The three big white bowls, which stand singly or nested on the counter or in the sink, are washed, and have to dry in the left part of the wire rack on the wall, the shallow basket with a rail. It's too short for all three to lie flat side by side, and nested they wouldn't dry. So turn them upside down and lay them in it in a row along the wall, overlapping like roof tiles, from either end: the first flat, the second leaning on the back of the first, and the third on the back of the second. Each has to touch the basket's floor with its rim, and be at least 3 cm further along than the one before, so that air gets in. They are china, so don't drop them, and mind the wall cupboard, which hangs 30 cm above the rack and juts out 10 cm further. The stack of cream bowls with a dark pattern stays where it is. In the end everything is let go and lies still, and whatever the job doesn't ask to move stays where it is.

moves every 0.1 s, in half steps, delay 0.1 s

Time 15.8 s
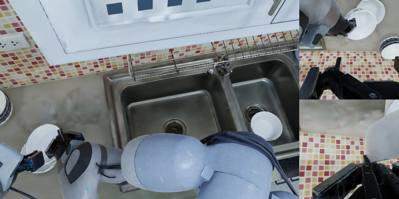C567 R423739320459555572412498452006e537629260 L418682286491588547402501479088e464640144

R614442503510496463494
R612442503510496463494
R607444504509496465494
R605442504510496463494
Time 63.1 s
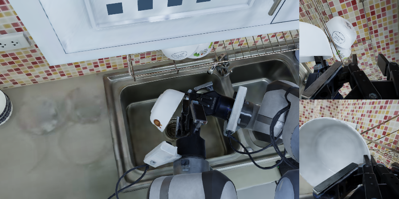C567 R524708343406490532534475591004e577617252 L528680325505506600529404504040e461616185

R465494509503506533496 L482546441505508497500
R474502507501506523496 L487532456504506499500
R478504508502506519496 L491526465504504499500
R480502508501506516496 L494520472507504497500
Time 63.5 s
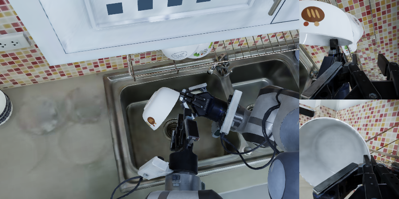C567 R520706343409476533538478590004e577620259 L525688319509506599527404503040e460616181

R480500508501506516496 L495518474507504497500
R482502506501504515496 L497518477506504499500
R484504507499504512496 L498516479
R487506505499506512496 L500512482
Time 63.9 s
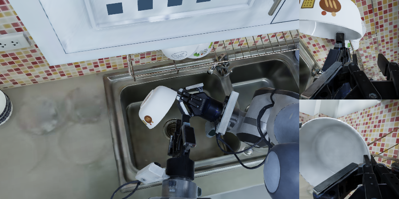C567 R517704343411468532539480590004e577622264 L524692315511505599527404501040e459617180

R488506508500506510496 L502512482504502499500
R487504505500506510496 L501512484
R487504505500506510496 L501514484502504498500
R489506504498506508496 L503510486
